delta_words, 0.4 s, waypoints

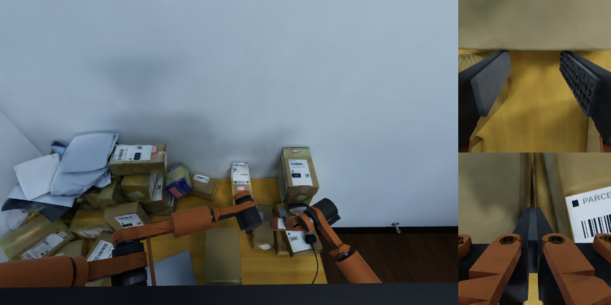R 192 862 368, -4 93 37, 100 6 -3, 0. L 93 867 384, 16 97 19, -6 21 -98, 48. Base. Camera 936, 0 75 66, 100 0 0

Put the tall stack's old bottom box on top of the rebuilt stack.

R left 3 up 3 tipaway 0 L right 1 up 3 tipaway 0 open 1 B500500500
